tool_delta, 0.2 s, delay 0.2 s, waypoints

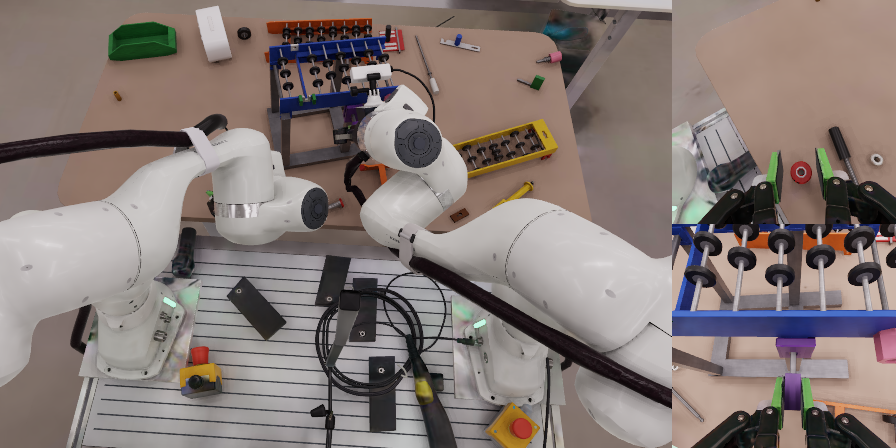R 53 853 582, -19 78 60, 97 8 21, 14. L -241 938 490, -63 64 44, 56 0 83, 32. Camera 1010, 1 92 40, 100 -1 0

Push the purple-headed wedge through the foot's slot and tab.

R504500503500502500486 L500500500500500500499
